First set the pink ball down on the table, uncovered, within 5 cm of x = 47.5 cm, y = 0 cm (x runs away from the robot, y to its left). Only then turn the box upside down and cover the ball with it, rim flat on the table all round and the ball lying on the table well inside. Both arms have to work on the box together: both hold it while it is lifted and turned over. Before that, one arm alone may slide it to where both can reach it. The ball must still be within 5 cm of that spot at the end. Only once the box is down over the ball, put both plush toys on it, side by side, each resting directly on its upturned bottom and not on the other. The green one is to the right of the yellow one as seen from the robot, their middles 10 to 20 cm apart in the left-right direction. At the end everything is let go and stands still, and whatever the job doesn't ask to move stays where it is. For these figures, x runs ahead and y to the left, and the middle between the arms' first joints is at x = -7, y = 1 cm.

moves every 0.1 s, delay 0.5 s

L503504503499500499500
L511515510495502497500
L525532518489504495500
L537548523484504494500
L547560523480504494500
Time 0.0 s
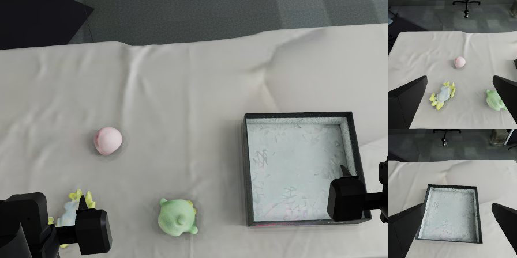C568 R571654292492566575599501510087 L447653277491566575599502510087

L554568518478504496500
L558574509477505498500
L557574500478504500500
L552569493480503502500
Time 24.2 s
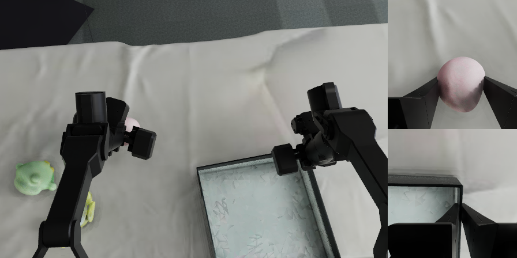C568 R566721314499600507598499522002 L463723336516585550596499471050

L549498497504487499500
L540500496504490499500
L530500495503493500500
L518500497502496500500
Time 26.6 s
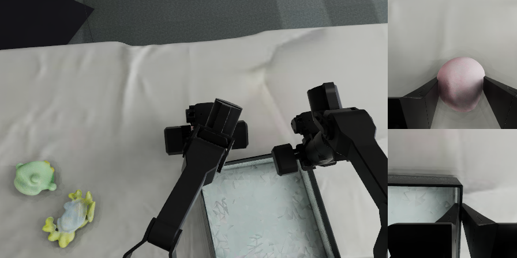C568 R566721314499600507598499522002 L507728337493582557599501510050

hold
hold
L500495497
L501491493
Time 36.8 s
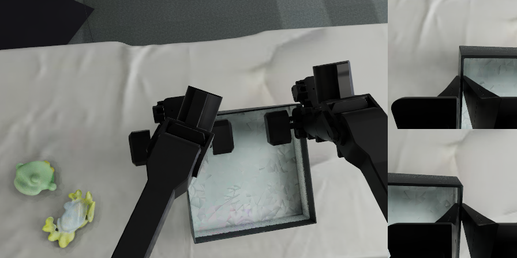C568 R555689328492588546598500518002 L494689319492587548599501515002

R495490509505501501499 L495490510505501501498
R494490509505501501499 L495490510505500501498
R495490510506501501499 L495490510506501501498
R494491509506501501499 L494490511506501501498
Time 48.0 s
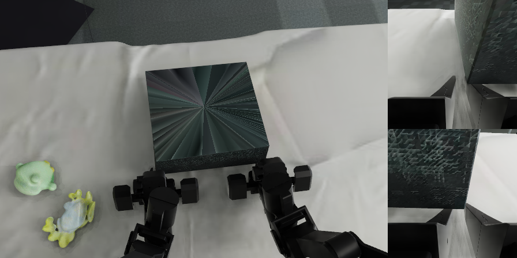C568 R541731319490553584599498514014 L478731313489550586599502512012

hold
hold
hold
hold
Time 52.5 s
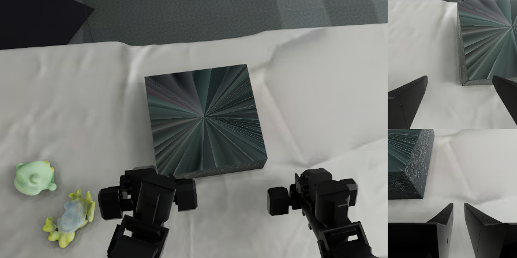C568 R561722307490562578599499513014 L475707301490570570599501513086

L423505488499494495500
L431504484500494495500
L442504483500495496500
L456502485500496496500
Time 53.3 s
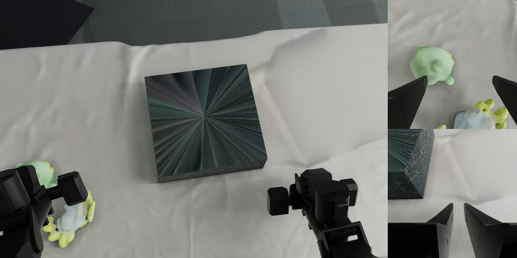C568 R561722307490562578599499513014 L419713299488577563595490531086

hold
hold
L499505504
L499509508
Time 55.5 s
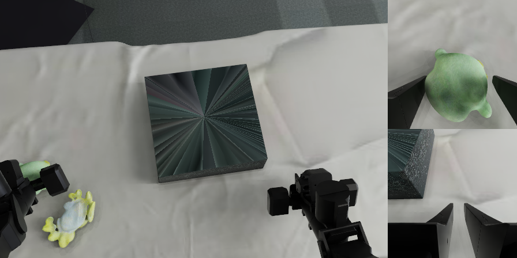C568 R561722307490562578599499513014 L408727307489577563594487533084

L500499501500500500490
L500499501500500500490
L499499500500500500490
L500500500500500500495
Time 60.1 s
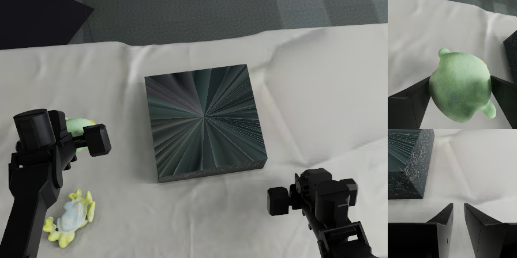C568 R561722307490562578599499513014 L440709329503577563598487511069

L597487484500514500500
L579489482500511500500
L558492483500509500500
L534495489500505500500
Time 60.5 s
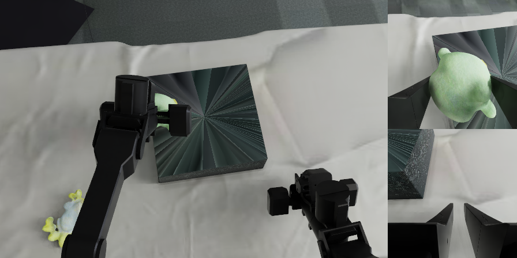C568 R561722307490562578599499513014 L486702339519577560598487486069

L512499496
hold
hold
hold
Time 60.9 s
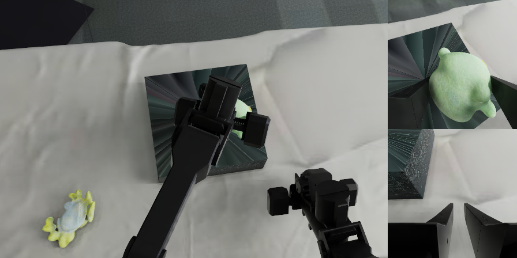C568 R561722307490562578599499513014 L523696333530577556594487468069

hold
hold
L500506500
L500512500
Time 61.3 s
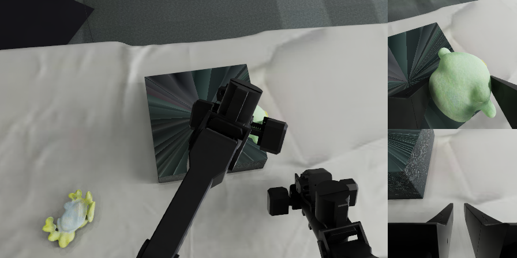C568 R561722307490562578599499513014 L529696331531577555593487465069

L500515500
L500511500
L500512500
L500513500
L500516500
L500511501
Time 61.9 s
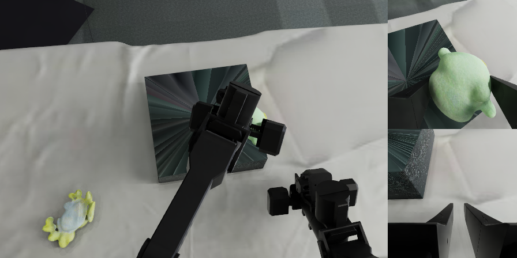C568 R561722307490562578599499513014 L529699331531577555593487465069

L500508500
L501505499
L500505500
L500504501
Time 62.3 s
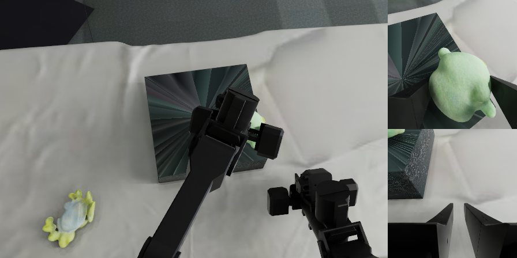C568 R561722307490562578599499513014 L529704331531577555593487465069

L500504500500500500517
L500501500500500500517
L500501500499500500510
hold
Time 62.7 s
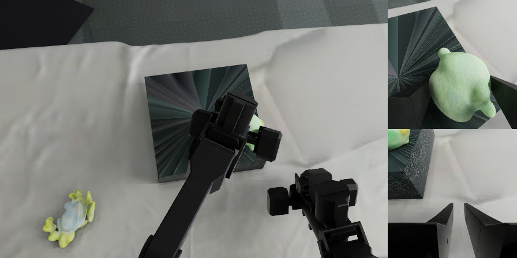C568 R561722307490562578599499513014 L529707331531577555593487465069

hold
hold
hold
L498495496
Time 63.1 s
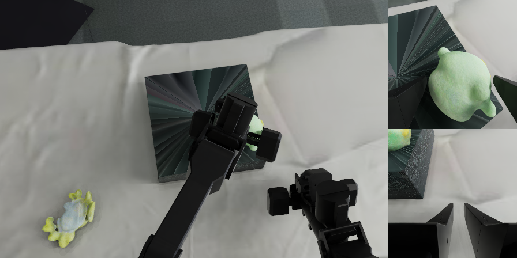C568 R561722307490562578599499513014 L529708331531577555593487465087

L495491493
L496490493
L496490493
L495490492
L497489492
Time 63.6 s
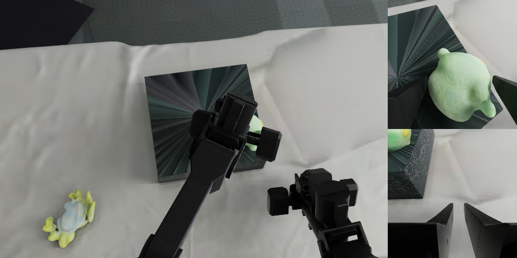C568 R561722307490562578599499513014 L528708331531578555593487466086

L496490492
L496490492
L496490492
L495489492
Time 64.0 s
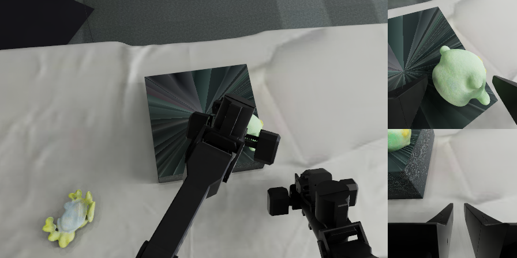C568 R561722307490562578599499513014 L527704328531578555593487466086

L495490491
L495490491
L497494495
L500498498
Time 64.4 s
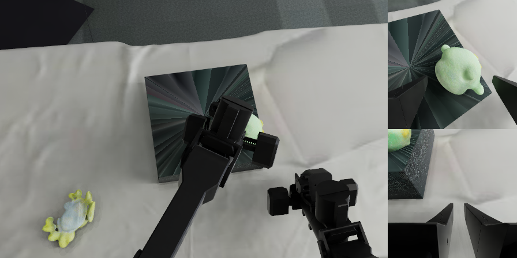C568 R561722307490562578599499513014 L525700325531578555593487466086

hold
hold
hold
L495501501
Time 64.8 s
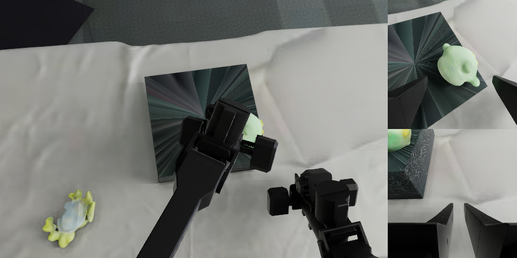C568 R561722307490562578599499513014 L523696322531577555593487466086

L483504501500501502500
L464507502499502505500
L447511501498502508500
L433514498497503509500
L423516492495504510500
L417517485495505510500
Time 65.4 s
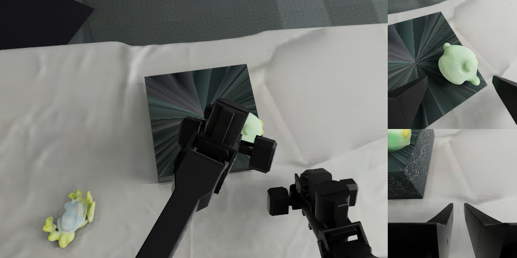C568 R561722307490562578599499513014 L522696322531578555593487466086

L415518477495505509500
L416519468494506508500
L420518461494506506500
L427517456494506504500
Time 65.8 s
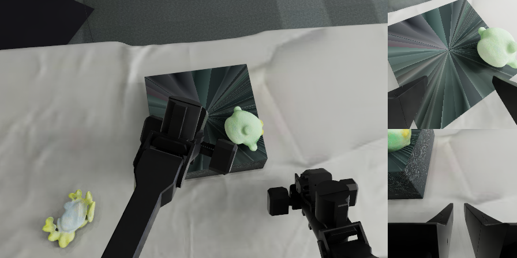C568 R561722307490562578599499513014 L500700321525582551593495462086

L436516453495506503500
L446514451496506502500
L456512453497506501500
L466510457498505500500
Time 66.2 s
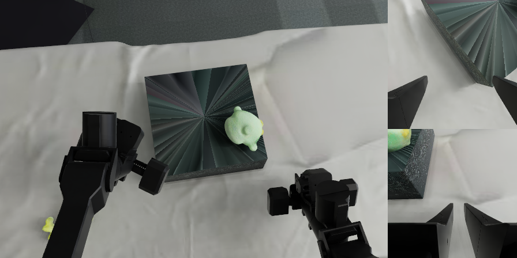C568 R561722307490562578599499513014 L466707311519588543590502455086

L475508464499504500500
L484506473
L491503485499501500500
L497501494
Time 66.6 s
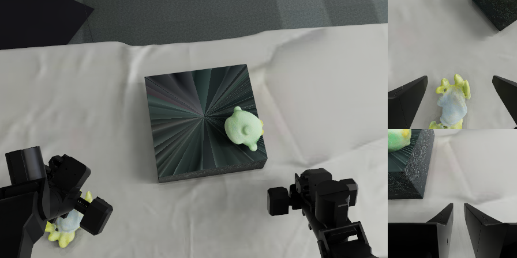C568 R561722307490562578599499513014 L441712292520591536586502448086

hold
hold
hold
hold
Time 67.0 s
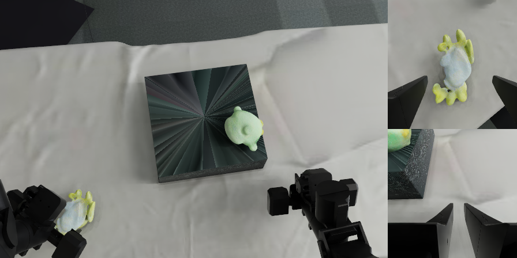C568 R561722307490562578599499513014 L432715279522592534583501444086

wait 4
L501506502
L501512504
L500510503
L500511503
L501512504
L500510503
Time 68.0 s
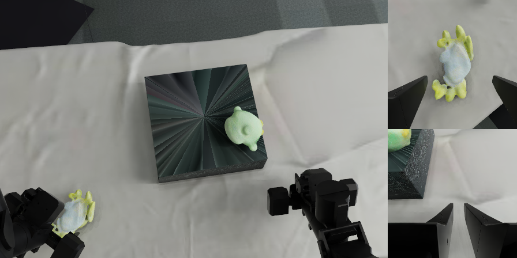C568 R561722307490562578599499513014 L431715279522592533583500444086

L501510503
L503512504
L503513505
L503513504
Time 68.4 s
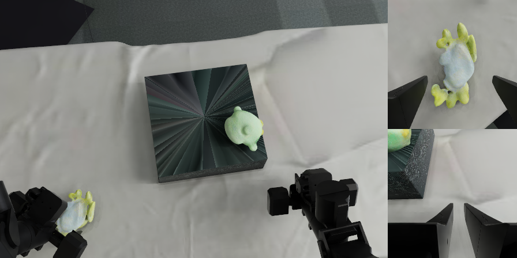C568 R561722307490562578599499513014 L432719280522592533583500444086

L503513505
L503513505
L501507503500500500495
L500502500500500500495
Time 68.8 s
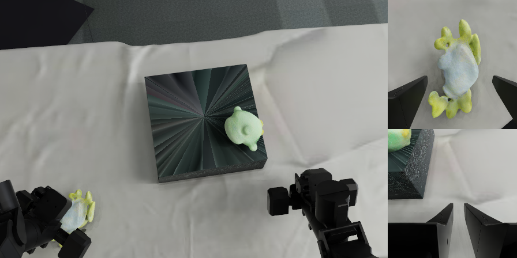C568 R561722307490562578599499513014 L433724282522592533583500444086

L499501499500500500490
L499501499500500500490
L500500500500500500490
L500500500500500500490
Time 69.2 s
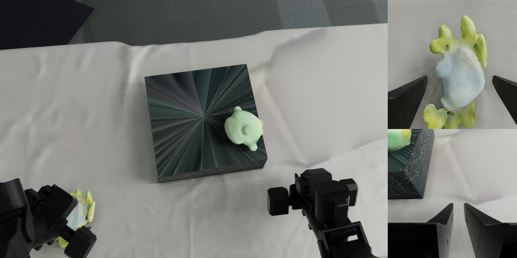C568 R561722307490562578599499513014 L434728283522592533583500444084

L500500500500500500490
L499500500500500500490
L500500500500500500490
L500500500500500500490
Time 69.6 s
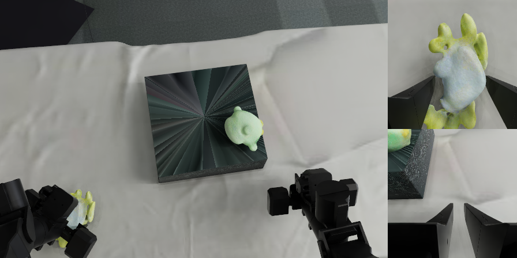C568 R561722307490562578599499513014 L434729283522592533583500444067

L500500500500500500490
L500500500500500500495
L500500500500500500490
L500500500500500500490
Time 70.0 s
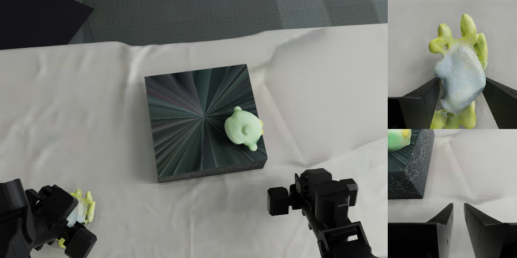C568 R561722307490562578599499513014 L434729283522592533583500444048

L500500500500500500495
L500500500500500500490
L500500500500500500495
L500500500500500500495
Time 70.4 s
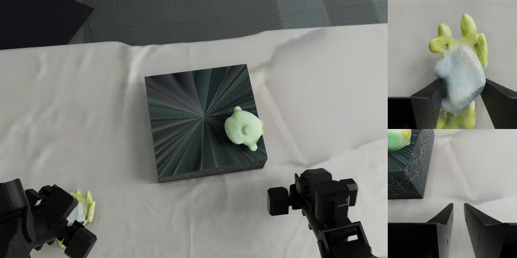C568 R561722307490562578599499513014 L434729283522592533583500444041

L500494500500500500495
L500488500500500500505
L499485500
L500486500
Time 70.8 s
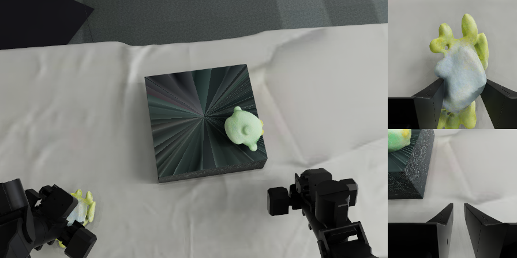C568 R561722307490562578599499513014 L434729283522592533583500444038

L500486500
L500486500
L500485500
L500486500
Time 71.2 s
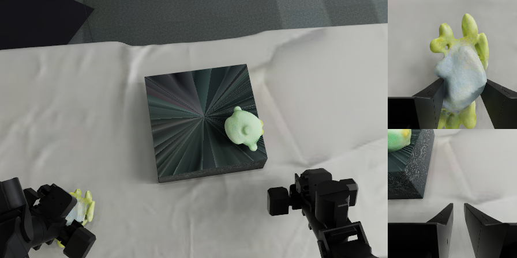C568 R561722307490562578599499513014 L434726283522592533583500444038

L500492500
L500497500
hold
hold
